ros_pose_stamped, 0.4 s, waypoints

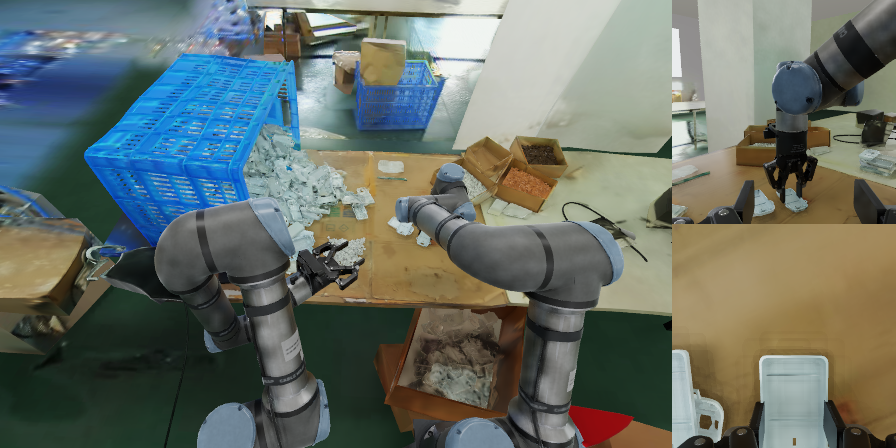R 688 -277 17, 0 1 -100, -43 -90 -1, 43. L 450 4 223, 64 -77 0, -77 -64 0, 71. Camera -61 47 982, 63 1 -78, 5 -100 2
right_pose: {position: {x: 0.6877, y: -0.2775, z: 0.0173}, orientation: {x: -0.976, y: 0.218, z: 0.000, w: 0.004}}
right_gripper: {position: 0.0435}
left_pose: {position: {x: 0.4504, y: 0.0037, z: 0.2227}, orientation: {x: 0.639, y: -0.300, z: 0.640, w: 0.303}}
left_gripper: {position: 0.0706}

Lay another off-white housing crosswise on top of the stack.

right_pose: {position: {x: 0.6877, y: -0.2775, z: 0.0273}, orientation: {x: -0.976, y: 0.217, z: 0.002, w: 0.003}}
right_gripper: {position: 0.0032}
left_pose: {position: {x: 0.4497, y: 0.0044, z: 0.2236}, orientation: {x: 0.641, y: -0.295, z: 0.640, w: 0.305}}
left_gripper: {position: 0.0701}
